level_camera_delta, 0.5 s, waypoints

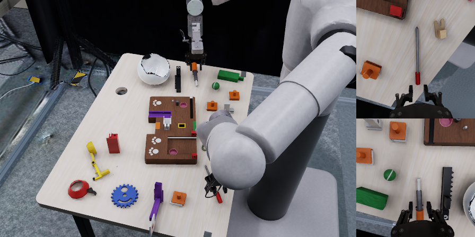R 73 920 1176, 5 98 -21, -100 4 -3, 32. L 125 929 593, 2 100 -7, 96 0 27, 25. Camera 984, 0 72 69, 100 0 0

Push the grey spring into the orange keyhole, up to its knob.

R500499503500499500501 L500500500500500500499
